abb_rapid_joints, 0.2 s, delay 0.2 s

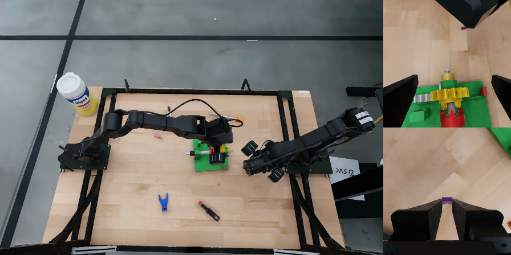R joints 19 79 42 -54 14 154, -27 -261 64, 21 6 -98, 68 71 19, 14. L joints 4 127 106 -29 2 4, 21 -121 130, -2 -64 -77, -100 3 1, 78. Camera -290 17 1021, 41 1 -91, 1 -100 0
T_ROB_R: MoveAbsJ [19.4,79.0,41.9,-53.8,13.5,153.5], vmax, fine, tool0;
T_ROB_R: g_MoveTo 13.6;
T_ROB_L: MoveAbsJ [4.2,127.1,105.7,-28.7,2.2,3.6], vmax, fine, tool0;
T_ROB_L: g_MoveTo 78.2;

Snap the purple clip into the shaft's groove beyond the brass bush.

T_ROB_R: MoveAbsJ [0.1,62.0,35.2,-42.2,-1.1,159.0], vmax, fine, tool0;
T_ROB_R: g_MoveTo 0.0;
T_ROB_L: g_MoveTo 79.0;
